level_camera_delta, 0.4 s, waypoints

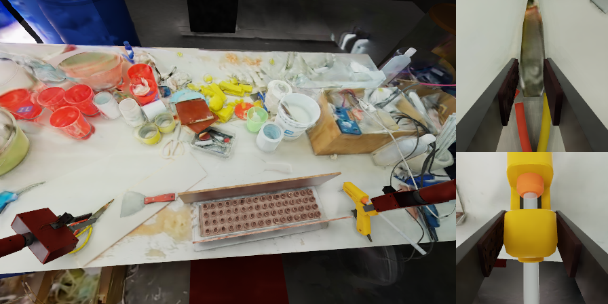R 577 627 109, 1 100 -1, 99 -1 12, 38. L -460 722 74, 29 87 40, 81 0 -59, 21. Camera 739, 6 89 45, 100 -7 0

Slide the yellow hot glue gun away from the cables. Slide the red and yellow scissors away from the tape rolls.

R500500500500500500530 L500500500500499500524
